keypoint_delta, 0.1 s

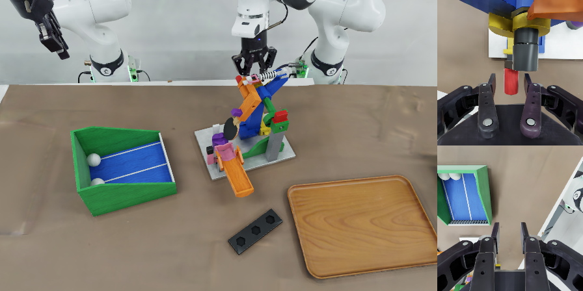R -366 556 673, 13 99 4, -32 0 95, 29. L 131 758 793, 11 96 -24, -94 2 -34, 44. Camera 896, 2 82 58, 100 -2 0

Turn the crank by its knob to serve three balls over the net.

R500500500499500504501500496 L498497502496501499505501503
